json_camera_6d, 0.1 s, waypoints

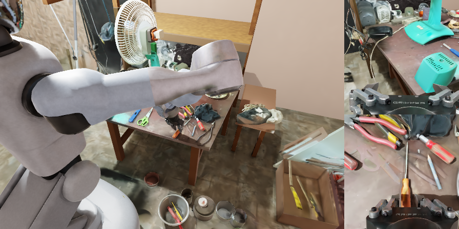R 31 80 1058, 20 51 84, 85 33 -40, 30. L -550 -102 1092, 57 6 82, 70 48 -53, 103. Camera 766, 0 -76 -65
{"right": {"position": [0.031, 0.080, 1.058], "rotation": [0.482, -0.793, 0.373, 0.854, 0.330, -0.403], "gripper": 0.030}, "left": {"position": [-0.550, -0.102, 1.092], "rotation": [0.425, -0.875, -0.231, 0.700, 0.479, -0.530], "gripper": 0.103}}

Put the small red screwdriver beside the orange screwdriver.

{"right": {"position": [0.028, 0.062, 1.042], "rotation": [0.480, -0.795, 0.370, 0.857, 0.335, -0.392], "gripper": 0.031}, "left": {"position": [-0.550, -0.102, 1.092], "rotation": [0.425, -0.875, -0.231, 0.700, 0.479, -0.530], "gripper": 0.103}}
